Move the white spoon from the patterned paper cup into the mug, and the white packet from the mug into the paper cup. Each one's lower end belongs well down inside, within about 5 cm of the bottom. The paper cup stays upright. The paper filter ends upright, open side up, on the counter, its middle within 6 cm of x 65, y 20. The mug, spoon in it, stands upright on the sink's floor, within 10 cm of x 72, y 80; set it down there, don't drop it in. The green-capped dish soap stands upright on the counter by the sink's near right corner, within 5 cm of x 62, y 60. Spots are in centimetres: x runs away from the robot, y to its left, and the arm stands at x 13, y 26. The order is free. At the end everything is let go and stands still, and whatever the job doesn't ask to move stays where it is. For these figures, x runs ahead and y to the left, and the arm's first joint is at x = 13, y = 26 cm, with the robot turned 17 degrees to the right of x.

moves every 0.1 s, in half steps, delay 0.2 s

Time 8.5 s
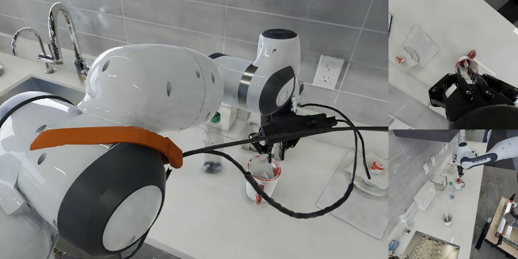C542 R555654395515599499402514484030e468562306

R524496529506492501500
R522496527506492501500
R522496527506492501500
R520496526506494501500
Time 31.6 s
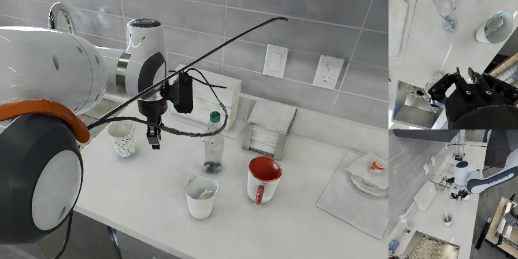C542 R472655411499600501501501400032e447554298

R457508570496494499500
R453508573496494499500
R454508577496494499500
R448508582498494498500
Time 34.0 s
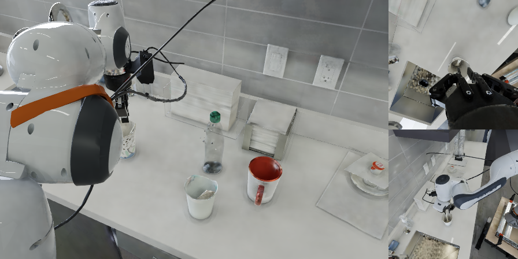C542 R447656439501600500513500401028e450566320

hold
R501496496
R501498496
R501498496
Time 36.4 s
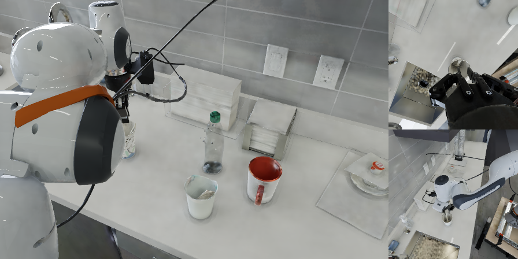C542 R447658438501600499513499401028e450566321

R500558518
R501556520
R501550522
R501544522
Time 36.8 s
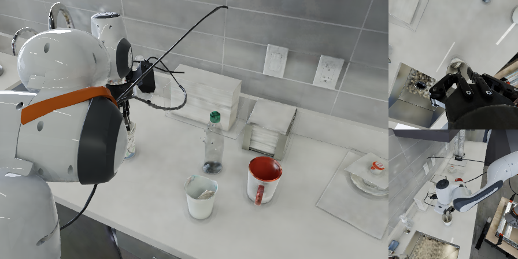C542 R447665437501600498513498401028e451567322

R503538520
R503534520
R502532518
R503528520
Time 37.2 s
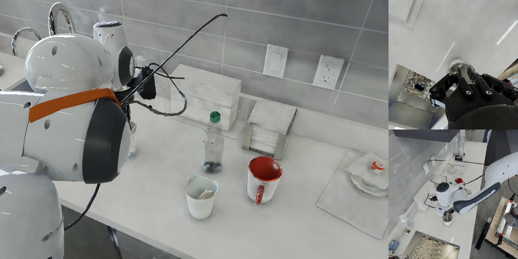C542 R447669437501600498514498401028e451568323

R500528518
R501528520
R500524518504502501472
R503520520504502501472
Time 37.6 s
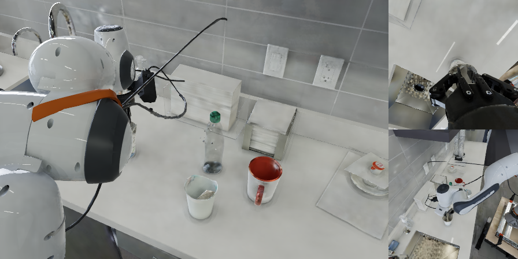C542 R447672437500600498514498401028e452569324

R503516520504502499474
R502512518504502499484
R500512518504502499490
R500512518504502499490
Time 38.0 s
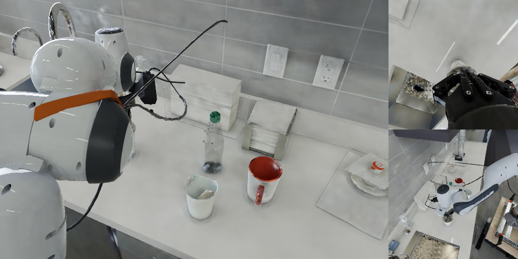C542 R447673437500600498513498401010e452569324

R500512516502502500490
R500510512
R499510510
R499510510
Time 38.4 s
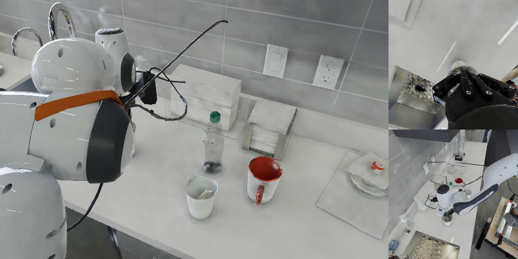C542 R447673438500600499513499401010e452569325

R501510508
R501510506
R500510502
R500510500
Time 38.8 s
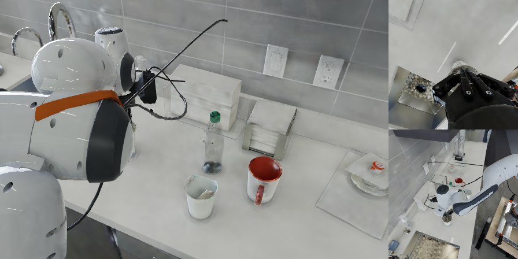C542 R447673440501600500512500401010e452570325

R500510500
R500510500
R500508500
R500508500
R500508500
R500470500
R500432500
R500394498
R497362492
R494344485
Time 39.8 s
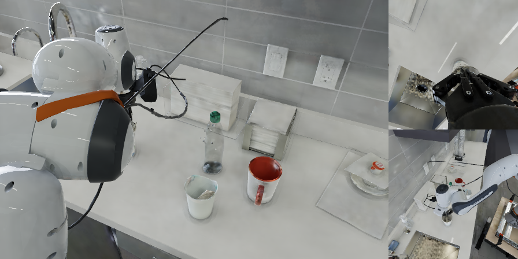C542 R448670442501600501512501401010e452569325

R489338479
R492344471497498504490
R497352466495498507490
R521392449495510507490
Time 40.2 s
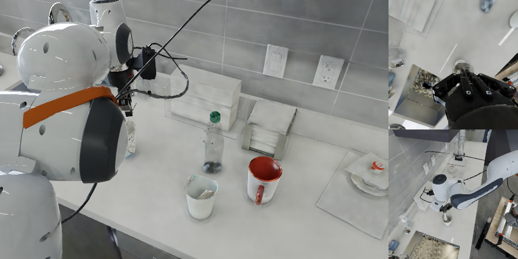C542 R449650443503600502510502401010e450567322

R544430436495518507490
R559460428495526507490
R568480416495532507490
R567486410495534507490
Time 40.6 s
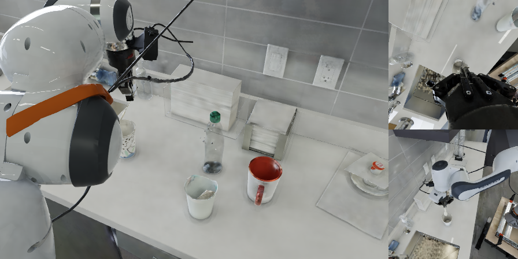C542 R455638440503600502503502400010e450564318

R565488409495534507490
R542484424499526504490
R541484426501526504490
R543486426501528504490
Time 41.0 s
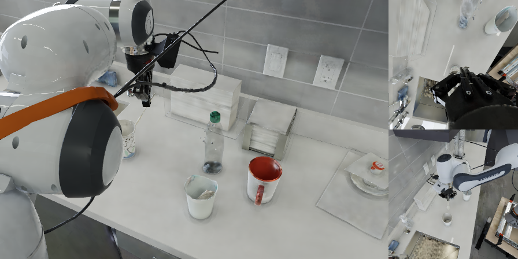C542 R468638431502600499486500401010e452561313

R552488420501532504490
R539488432501524504490
R541488432503526506490
R541488430503528506490
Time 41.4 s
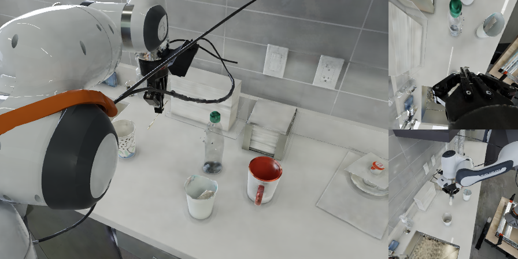C542 R478638424502600499472499404010e452559308

R550488425503532506490
R538486434503526504490
R540488434503526504490
R540488434503528504490
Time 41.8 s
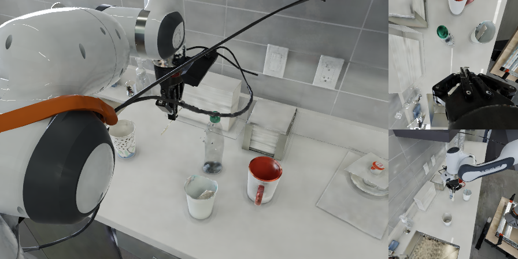C542 R488639417502600499459500409010e452557304

R547490429503532506490
R534488439503526506490
R538488440503526506490
R543488442503528504490
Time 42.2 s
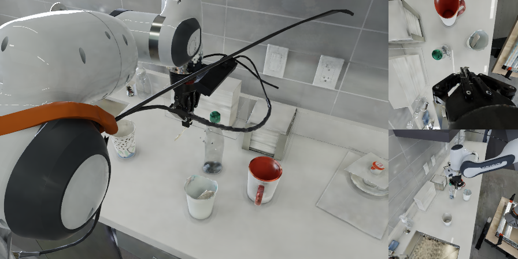C542 R498639410502600498446500416010e453556301

R550488439504532503490
R536488449504524503490
R540488450505526505490
R544488454503528506490
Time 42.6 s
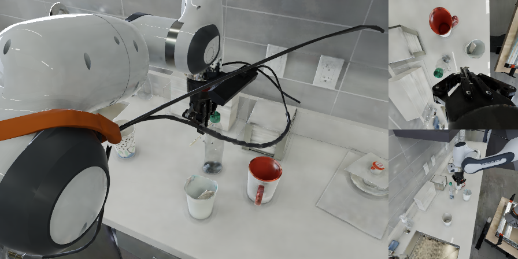C542 R508640404502600498435500424010e454555299

R554488452503532506490
R539486462505524505490
R544488468505526505490
R549488475505528505490
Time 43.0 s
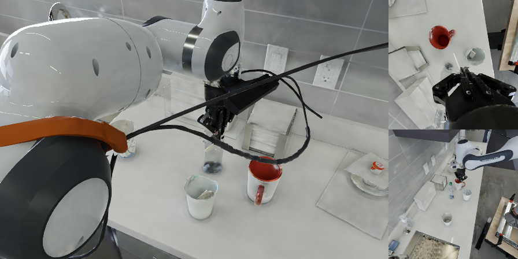C542 R519640398502600498425501434010e455555298

R562488478503532506490
R549488485503524506490
R557488488503526506490
R561490488503528506490
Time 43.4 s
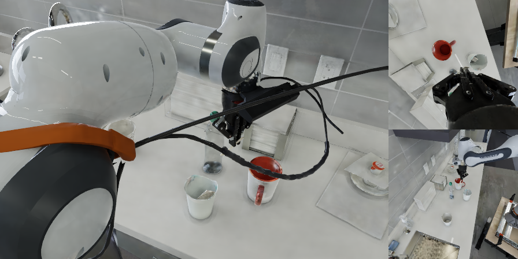C542 R529640394503600499416502445010e458556298

R567488487503530506490
R555486489503524508490
R547486490503522508490
R535486493501520508490
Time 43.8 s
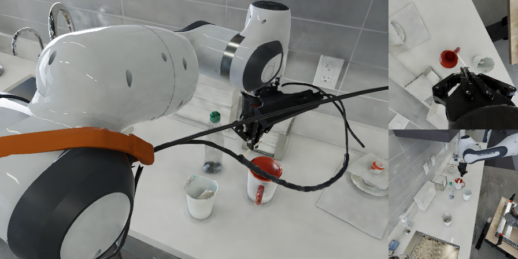C542 R540641391504600499410503457010e462557300

R527484494501518508490
R521484493501516510490
R515484492501512510490
R509482493501510510490
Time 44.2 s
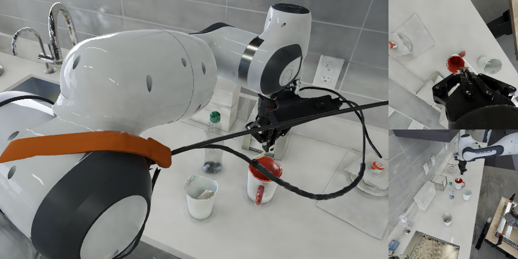C542 R548641390504600499406504466010e465559301

R503482494501508510490
R499482494501508510490
R497482494501508510490
R497484494501508510490
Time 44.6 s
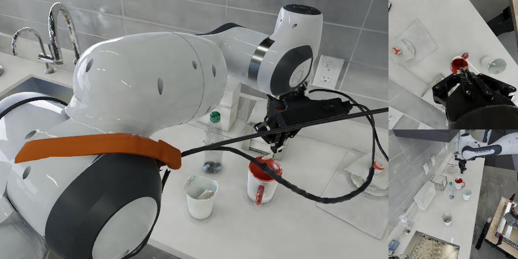C542 R552641389504600499405504470010e467560302

R493484495501506510490
R487484496501504510490
R483482496501502510490
R479482497501500510490
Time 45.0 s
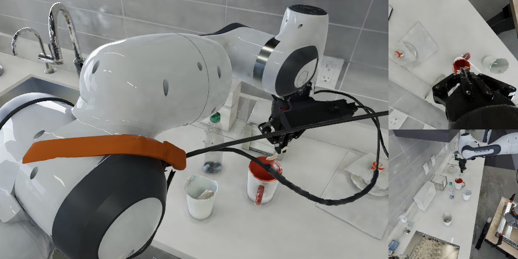C542 R554641389504600499404504474010e468561303

R479482497501500510490
R479482497501500510490
R484484498501500508490
R488488498
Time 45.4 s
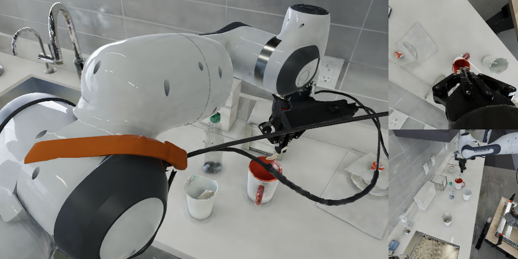C542 R553640389502600499403502474010e469561303

R492494499
R496498499
hold
hold
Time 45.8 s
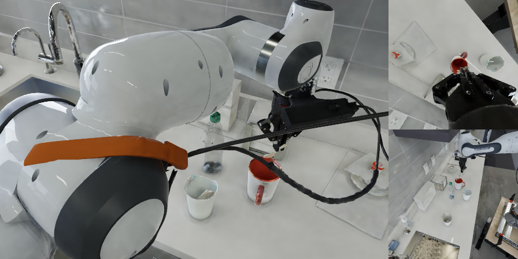C542 R552639389500600500403500475010e469561303

hold
R500530498
R500560500
R500576502
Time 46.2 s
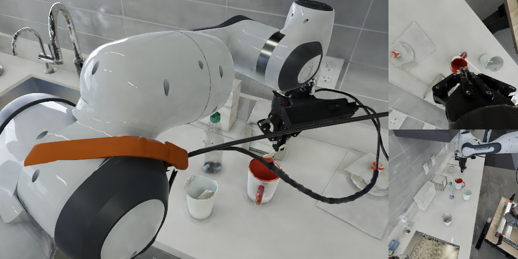C542 R552639389500600500403500474010e469561303

R503594508
R506602511
R508594511
R506590511
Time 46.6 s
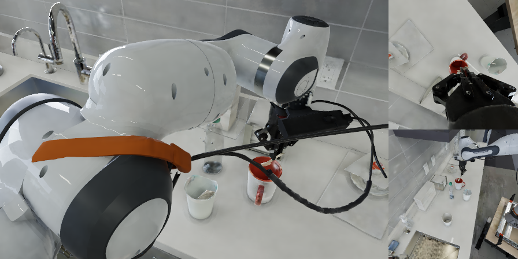C542 R551650388498600498403498474010e470562304

R506578513
R504570514
R504560514
R504548512
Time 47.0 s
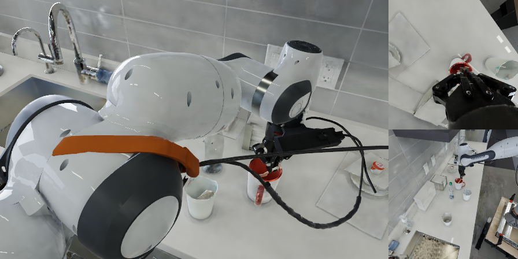C542 R551661389498600498404498474010e472564306

R505540509
R505534507
R505532507
R505530507
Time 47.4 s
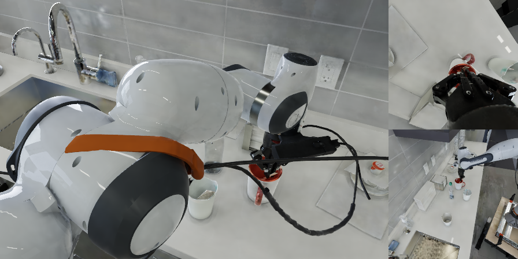C542 R551667390498600499404497473010e473565307

R505528507
R505528507
R507528505
R507522505501502496516
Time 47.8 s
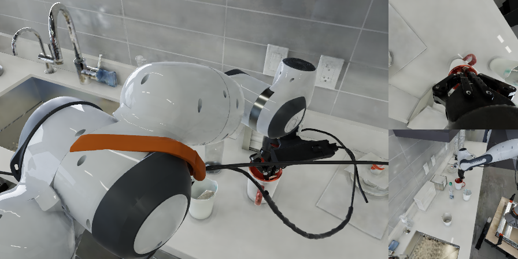C542 R551670390498600499404497473010e474566308

R507518505501502496516
R507514505501502494516
R507510507503502494508
R507510505
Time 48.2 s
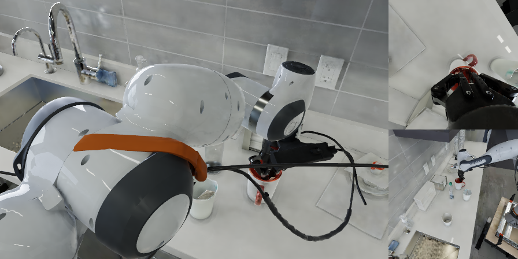C542 R551671390498600499404497473026e474566308

R504510503
R502508502
hold
hold
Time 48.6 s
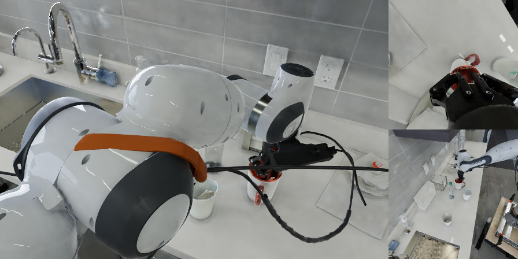C542 R552673391499600500404499473026e474566308

hold
hold
hold
hold
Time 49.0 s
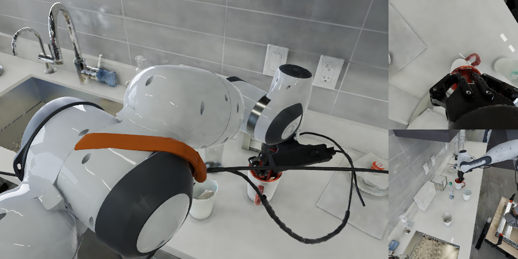C542 R552673391500600500403500474026e474566308

hold
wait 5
R500454500
R500410500
R478400503499498496500
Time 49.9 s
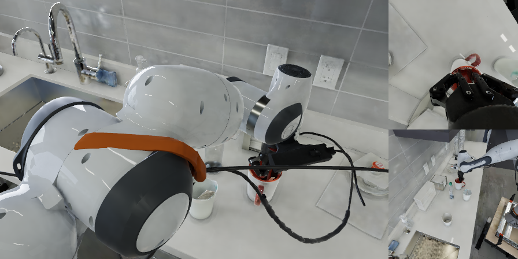C542 R552673391500600500403501474026e473566308

R454406502501498494500
R442442502499500494505
R439474496497500494505
R448494491
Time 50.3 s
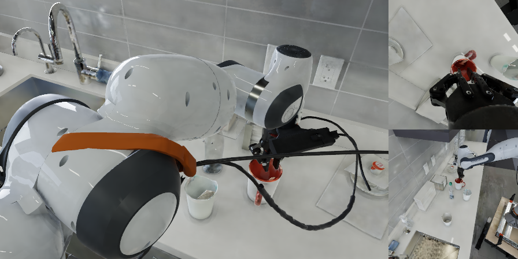C542 R550659394505600503404505474027e470563306

R460502489499500496500
R469502492
R473502494
R473500496501500496500
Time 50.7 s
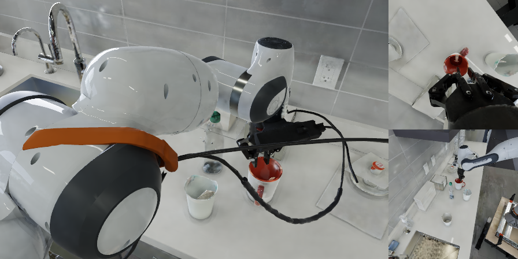C542 R544659394507600501404507474031e466560304

R475498497
R479496497
R485496496
R489496495
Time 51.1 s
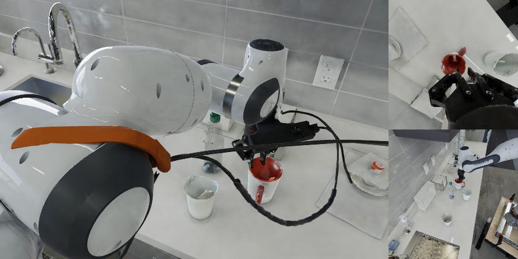C542 R541659394508600502404508474031e464559303

R493498495
R494498497
R494498497
R494498497
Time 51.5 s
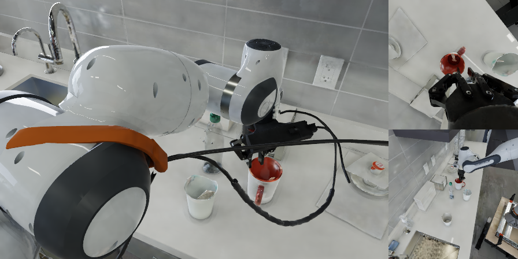C542 R541659394508600502404509474031e463559302

R496498497
hold
hold
hold
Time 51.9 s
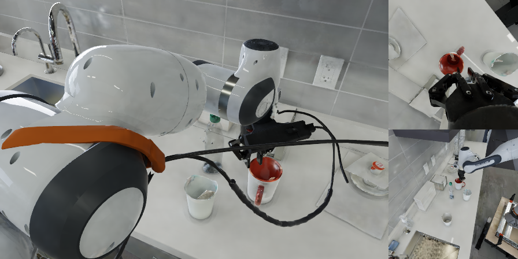C542 R540658393509600502404509474031e463559302

hold
hold
hold
hold
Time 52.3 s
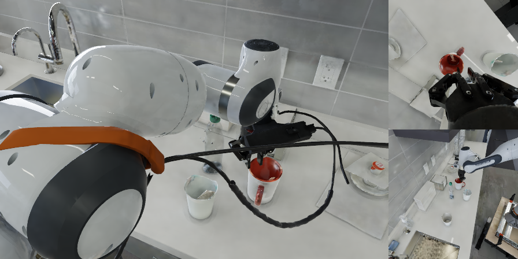C542 R540658393509600502404509474031e463558301

R500522502
R501540504
R501552504
R501556504
R503546506
R505538505
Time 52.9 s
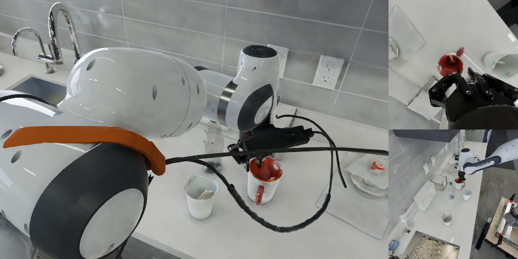C542 R540663393509600502404509473031e463559302

R505532507
R505528505
R505528505
R505524505
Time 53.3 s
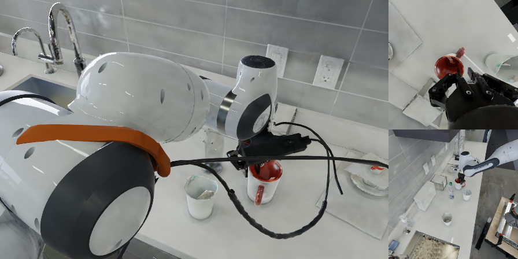C542 R539668393509600502404509473031e465560303

R505524505
R505524505
R505520505500502500469
R505514505500502500469
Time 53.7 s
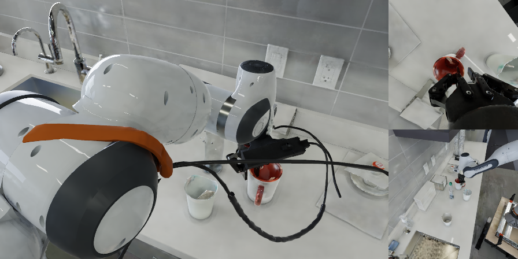C542 R539670393509600502404509473031e465560304

R505510505500502500472
R507508505500500500481
R505508505500500500491
R504508503498500500493
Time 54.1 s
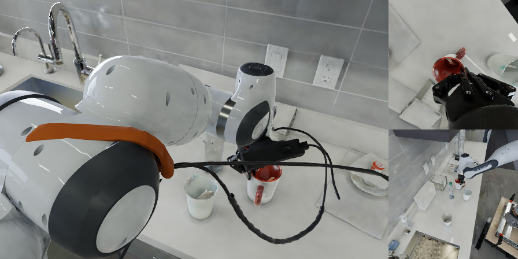C542 R539671393509600503404509474007e465560304

R504508503498500500493
R504508503500500500493
R504508503
R504508503
R504508503
R504508503
R504508503
R504508503
R504508503
R504508503
R504508503
R504508503
R504508503
R504508503
R504470503
R504432503
R486392502
R467358496498496500493
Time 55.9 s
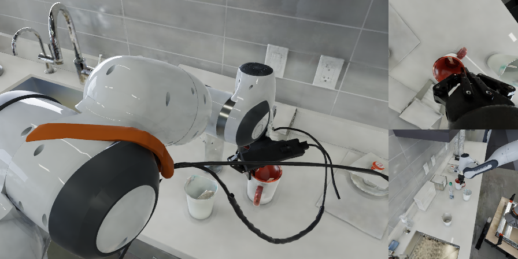C542 R540671393509600503404509474007e465560303

R434338491500492500493
R436368488500494500493
R417372483500492502493
R397384483500490502493
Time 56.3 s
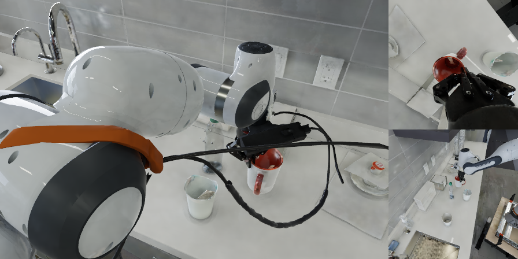C542 R536655394510599502405510472007e461557300

R375386484501488504493
R367400489501490504493
R370416491503490504493
R378430490503492504493
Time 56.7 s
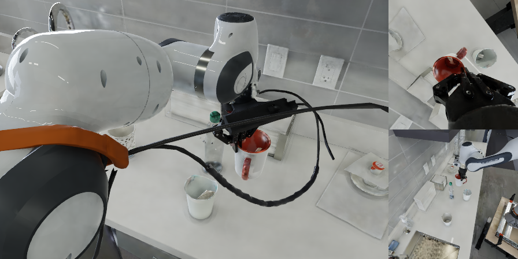C542 R523642395510599502406510466007e453554294

R407450486503496504493
R410456488501496504493
R408456490501496504493
R397454496503494504493
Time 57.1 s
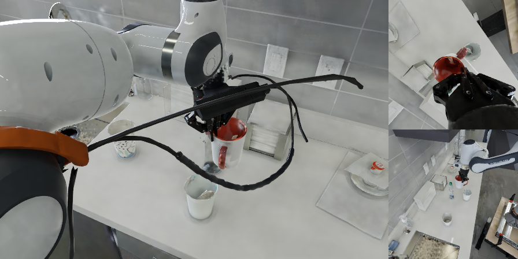C542 R510636396510599502408510463007e447552289

R411456496503496504493
R406454494503494504493
R404452493503494506493
R396450494503494506493
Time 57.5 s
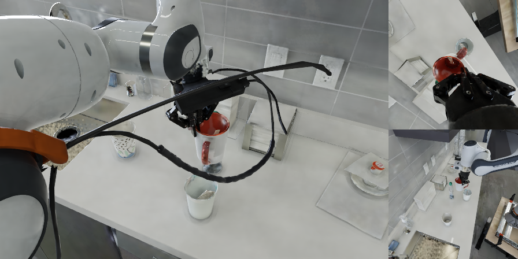C542 R499634398510599502409510460007e443551287

R414454491503496504493
R410454492501496504493
R406454490501496504493
R396452494501494504493
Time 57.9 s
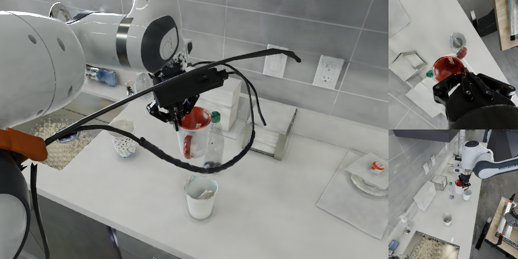C542 R487630400510599503410510457007e440550285

R414456493503496504493
R410454494503494504493
R409456496503494504493
R399454497501494504493
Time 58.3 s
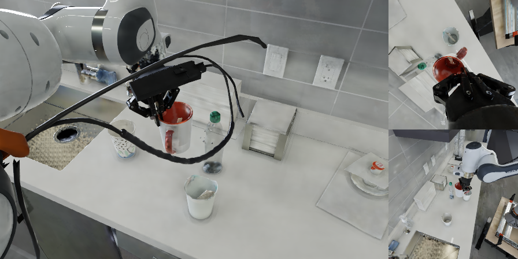C542 R476628401510599503411510455007e438550283

R415458495501496504493
R414462503501496506493
R411466510501494506493
R403470517501494506493
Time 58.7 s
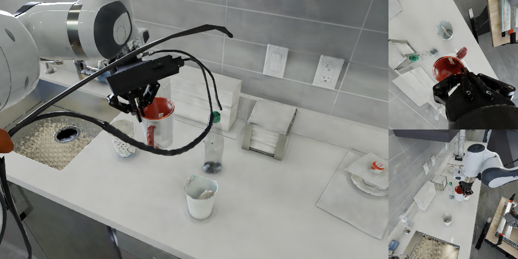C542 R464626403510599504413511452007e436550282

R419472513501494506493
R418480521499494506493
R417488529499494506493
R410494538499494506493
